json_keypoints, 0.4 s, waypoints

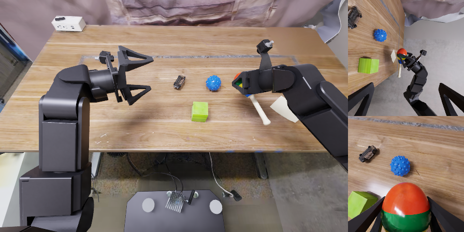R 569 -223 124, 59 31 -75, 30 -94 -15, 58. L 520 79 208, 36 -91 -17, 6 -16 99, 97. Base. Camera 218 21 513, 50 -3 -87, -2 -100 2
{"right": {"points": [498.2, -260.0, 213.1, 557.3, -186.3, 129.4, 581.1, -260.0, 118.0]}, "left": {"points": [476.0, 188.8, 229.2, 523.5, 69.6, 266.2, 516.0, 88.4, 150.8]}, "base": [0.0, 0.0, 0.000]}

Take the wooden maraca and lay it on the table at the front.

{"right": {"points": [493.8, -252.7, 173.5, 560.3, -208.5, 82.0, 572.9, -243.7, 81.8]}, "left": {"points": [475.7, 186.4, 228.9, 522.7, 67.1, 267.4, 515.0, 85.2, 150.6]}}
